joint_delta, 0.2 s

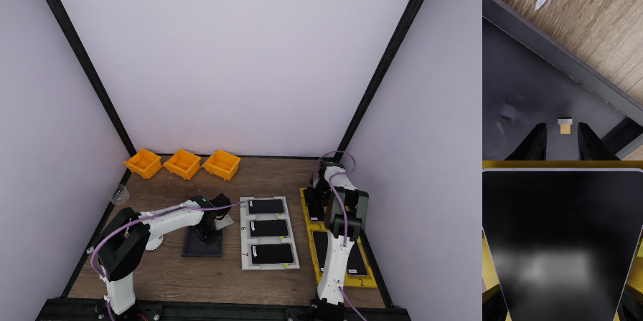R joints -12 136 111 -66 0 -11, 440 -396 17, -3 0 -100, -2 -100 0, 76. L joints -43 110 75 -53 0 10, 259 69 36, 3 -2 -100, -80 -61 -1, 22. Camera -83 -48 859, 69 0 -73, 2 -100 1

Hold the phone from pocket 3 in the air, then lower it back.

R500500500500500500459 L499499494504501499499
